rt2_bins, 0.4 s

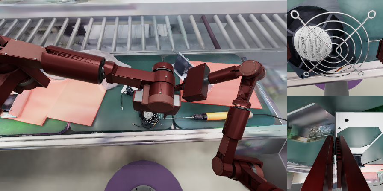R 586 -157 52, 21 61 -76, -94 33 0, 2. L 451 -45 55, 1 0 -100, -13 -99 0, 92. Base. Head 0 62. Camera 258 1 584, 48 0 -88, 0 -100 0

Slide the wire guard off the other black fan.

0 128 128 128 128 128 128 255 129 128 127 128 128 128 66 128 128 128 128 128
